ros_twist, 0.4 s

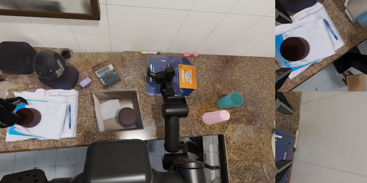R 565 -228 172, 95 15 -26, 15 -99 -1, 107. L 276 474 180, -9 -19 -98, -87 50 -2, 107. Camera 161 -7 992, 27 -11 -96, -3 -99 11

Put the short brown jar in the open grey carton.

right_twist: {linear: {x: 0.000, y: 0.000, z: 0.000}, angular: {x: 0.00, y: 0.00, z: 0.00}}
right_gripper: {position: 0.107}
left_twist: {linear: {x: 0.000, y: 0.038, z: -0.002}, angular: {x: 0.00, y: 0.00, z: 0.00}}
left_gripper: {position: 0.106}
